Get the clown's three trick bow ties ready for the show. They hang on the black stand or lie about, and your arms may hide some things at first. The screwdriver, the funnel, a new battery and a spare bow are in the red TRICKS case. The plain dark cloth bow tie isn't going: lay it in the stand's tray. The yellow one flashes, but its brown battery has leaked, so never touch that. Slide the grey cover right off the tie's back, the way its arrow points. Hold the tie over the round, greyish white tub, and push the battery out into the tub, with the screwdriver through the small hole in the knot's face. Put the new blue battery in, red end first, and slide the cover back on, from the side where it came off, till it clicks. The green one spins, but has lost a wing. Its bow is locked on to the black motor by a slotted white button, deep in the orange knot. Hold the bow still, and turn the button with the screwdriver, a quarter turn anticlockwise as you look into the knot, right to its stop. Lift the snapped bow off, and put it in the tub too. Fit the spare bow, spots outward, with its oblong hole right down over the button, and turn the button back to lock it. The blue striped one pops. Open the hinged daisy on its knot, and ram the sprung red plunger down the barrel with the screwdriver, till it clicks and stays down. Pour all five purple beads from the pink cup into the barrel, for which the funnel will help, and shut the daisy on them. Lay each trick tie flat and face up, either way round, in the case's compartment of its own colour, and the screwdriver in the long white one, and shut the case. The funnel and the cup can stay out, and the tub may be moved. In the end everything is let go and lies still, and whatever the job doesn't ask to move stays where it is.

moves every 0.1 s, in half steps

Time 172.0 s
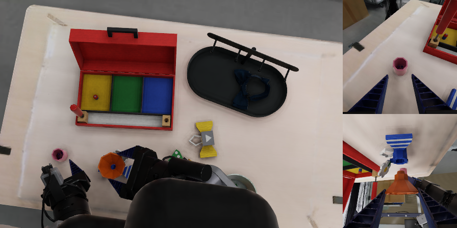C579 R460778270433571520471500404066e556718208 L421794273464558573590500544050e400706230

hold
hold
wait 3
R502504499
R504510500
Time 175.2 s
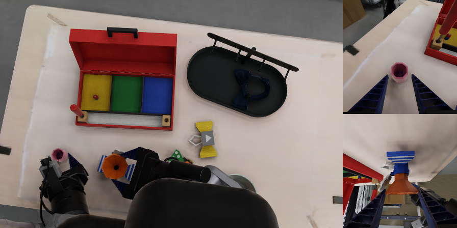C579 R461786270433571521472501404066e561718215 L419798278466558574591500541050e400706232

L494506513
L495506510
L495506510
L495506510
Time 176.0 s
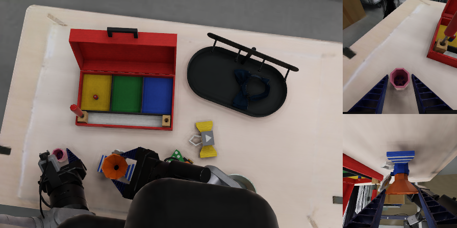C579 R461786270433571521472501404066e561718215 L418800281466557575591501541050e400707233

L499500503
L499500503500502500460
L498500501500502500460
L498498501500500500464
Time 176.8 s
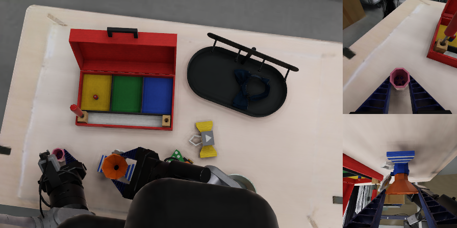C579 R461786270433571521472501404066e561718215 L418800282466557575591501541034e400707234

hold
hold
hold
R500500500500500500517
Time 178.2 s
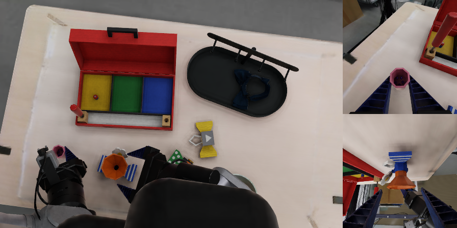C579 R466782268433572520472501404081e567717213 L421791283470560574592498539034e395702236

R535476495 L551458525491502482490
R539480495 L558458530491504482490
R521486496 L536472520495504489490
R522486498 L536472520494504487490e489486505
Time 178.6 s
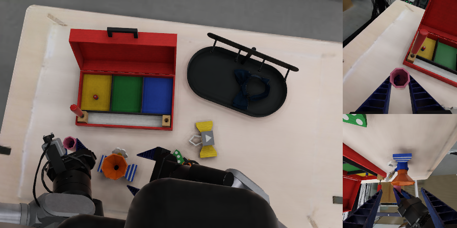C579 R473779267433571521472501404081e573715211 L430784288478567571593491537034e392698240

R533484496 L544466522491504485490e486482508
R543484497 L555458529491504482490
R522488498 L536472520495502489490
R524486497 L538472519494502487490
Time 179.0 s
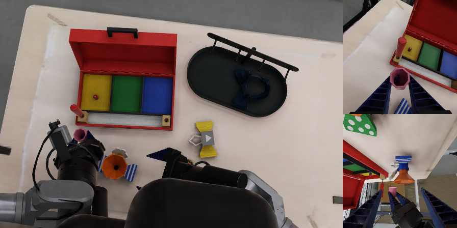C579 R479776266433571521472501404081e579712209 L439778291487573567592484535034e390694243

R536482494 L548468517490504483490
R543484497 L554458528493506481490
R546478495 L557462517491508477490
R555474494 L564466508488508472490
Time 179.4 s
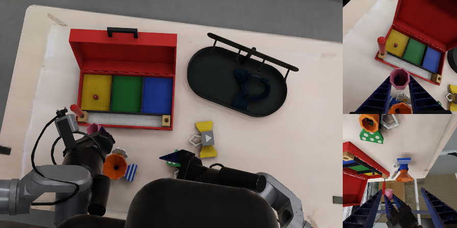C579 R489773265433572520472501404081e587707208 L450772294501579561590473533034e388690248

R562474495e546466479 L560476491485508472490
R561472496e545464477 L555484476484508470490e480478491
R536484497 L543500455484508470490e476480472
R510494501 L534512441485508472490
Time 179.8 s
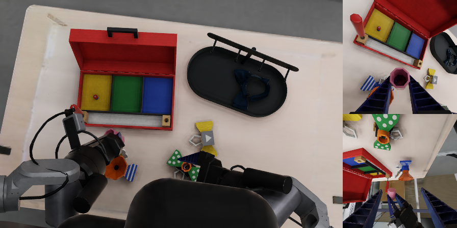C579 R498769264433572520472501404081e595702205 L461770288523583552585457531034e384686246

R497496499 L516514457490506483490
L511518456491504485490
L513522448489504481490
L510524440487506482490
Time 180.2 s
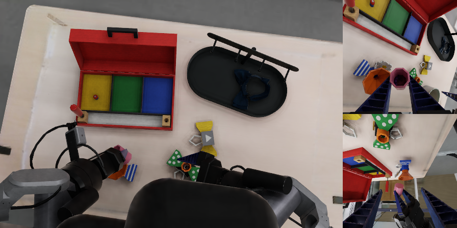C579 R498769264433572520472501404081e595702205 L466773278536582544579448531034e381683242

L504514465494504490490
L501514471493502493490
L506512471494502490490
L503514470495502491490
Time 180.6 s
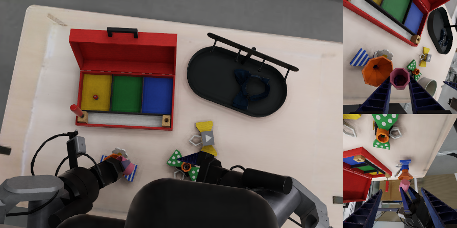C579 R498769264433571521472501404081e595702205 L467776272543581540576444532034e380682239

L502512476494502494490
L503508482495502496490
L502506485497502495490e497502483
L501506486e498502482
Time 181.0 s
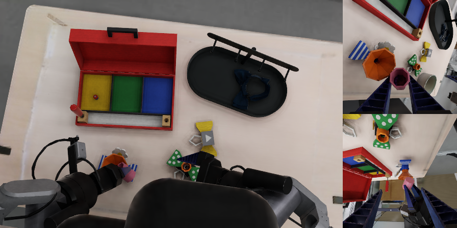C579 R498769264433571521472501404081e595702205 L468778268547580537575442532034e380682236

L501504490498500497490
L504502491
L501504490498500497490
L503504489497500495490
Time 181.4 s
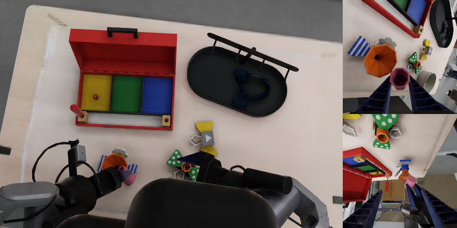C579 R498768264433571521472501404081e595702205 L468778266549580536573440532034e380683235

L501502495
hold
hold
hold
L498500504490500487490
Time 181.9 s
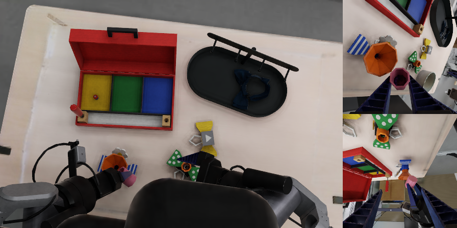C579 R498768264433571521472501404081e595702205 L469778265551579534571439534034e379682235

L494500506481500476490
L483502515480500475490
L488502512479500473490
L489504509477500474490
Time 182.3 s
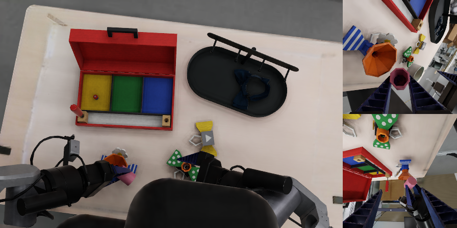C579 R498768264433571521472501404081e595702205 L468778266567571522558432544034e378678240

L490506506477500474490
L490506506479502473490
L490506504479500473490
L491506505482500478490
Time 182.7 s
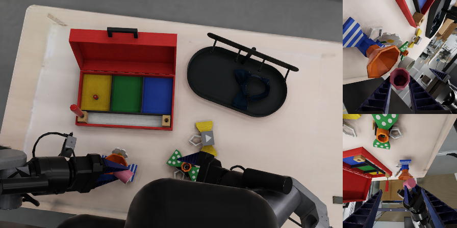C579 R498768264433571521472501404081e595702205 L467778267579560512545429554034e381679245

L493506504484500482490
L496504505487500482490
L495504503487500482490
L495502503485500483490
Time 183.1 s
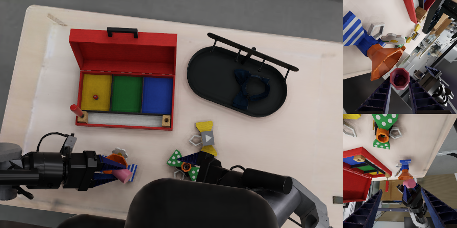C579 R498768264433571521472501404081e595702205 L467778267588547505534430563034e385686248

L494502506485500483490
L494502506487498482490
L493502504487498482490
L493502504484500482490
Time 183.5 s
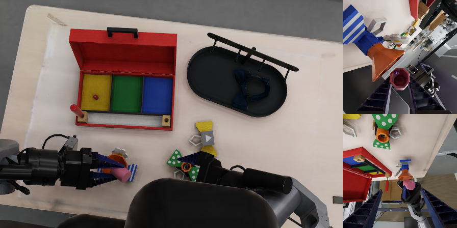C579 R498768264433571521472501404081e595702205 L466777267594535501524433570034e391693249

L494502506484500482490
L494504509489500486490
L491504505490500487490
L494502506494498494490
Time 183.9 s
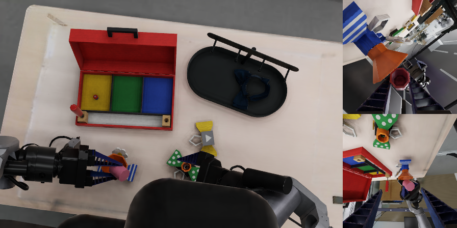C579 R498768264433571521472501404081e595702205 L466777268597524498517437576034e400701250

L498504504
hold
hold
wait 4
L499502498507500507490
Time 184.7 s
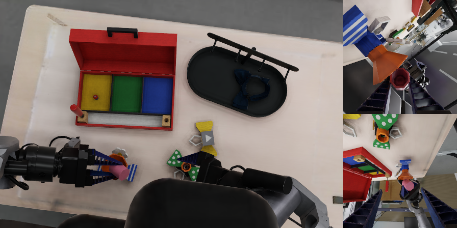C579 R498768264433571521472501404081e595702205 L465778268597525499518437575034e399700250

L501502497512500516490
L506498494518502522490
L513494494522502524490
L511492495521500527490
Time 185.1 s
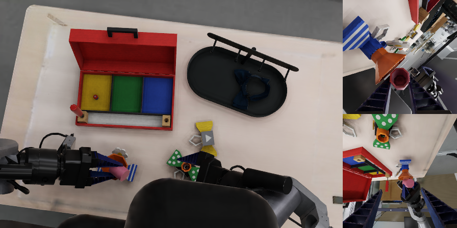C579 R498768264433571521472501404081e595702205 L465779268590543504530432567034e388690249

L512492493521502527490
L512492493523502526490
L511492495524502528490
L510492496521500527490
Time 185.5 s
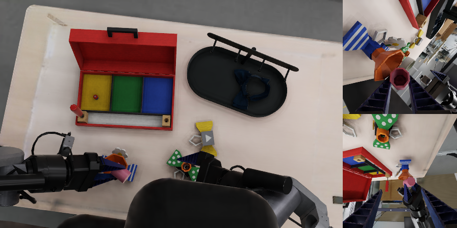C579 R498768264433571521472501404081e595702205 L466779267579560512546430555034e381680246

L511490498523500526490
L508492498523502526490
L508492498521502527490
L506492499521500527490
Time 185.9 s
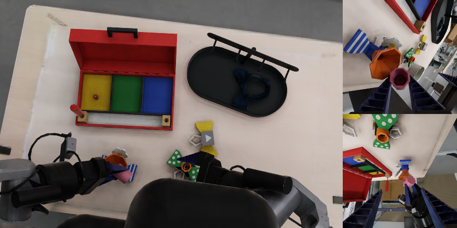C579 R498768264433571521472501404081e595702205 L466779267565573522561433543034e378677241

L508490498523500526490
L509490499523500526490
L512490500523500526490
L509492499514500515490e505520474
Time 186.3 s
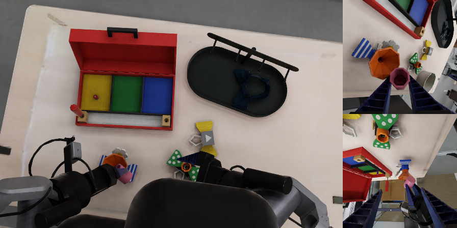C579 R498768264433571521472501404081e595702205 L466778267550580534573440533034e379680236

L508494498e501510483
L500498504
L502498503
L502498503
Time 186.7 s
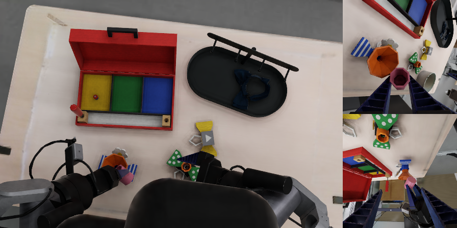C579 R498768264433571521472501404081e594702205 L467778267549580535573441533034e379681234

L502498503
L502498503
L502498503
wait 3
R497502502 L494484525505498509490
R492502502 L486468551509494518490
R494502501 L493468546509496515490
R489504502 L491476550512496516490
